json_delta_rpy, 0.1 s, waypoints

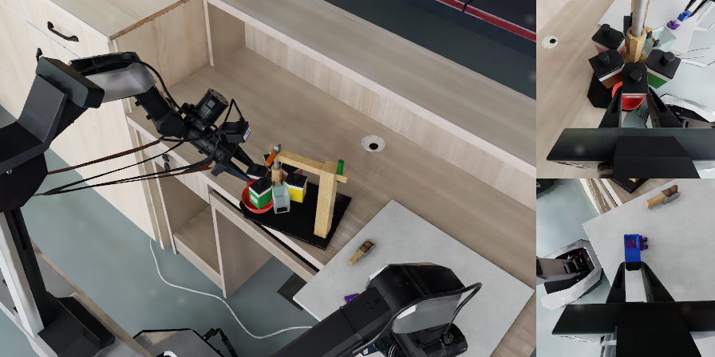R 369 -369 45, 37 72 -59, 87 -49 -4, 24. L 459 28 135, 30 -76 -57, -93 -38 2, 34. Camera -151 -547 1073, 50 43 -75, 65 -76 0

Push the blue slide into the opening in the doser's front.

{"right": {"position": {"x": 0.1, "y": 25.7, "z": 20.3}, "rotation": {"roll": -0.2, "pitch": -2.4, "yaw": 0.9}, "grip": 0.00}, "left": {"position": {"x": -0.1, "y": -0.6, "z": 0.5}, "rotation": {"roll": -0.1, "pitch": -0.2, "yaw": -0.2}, "grip": 0.00}}
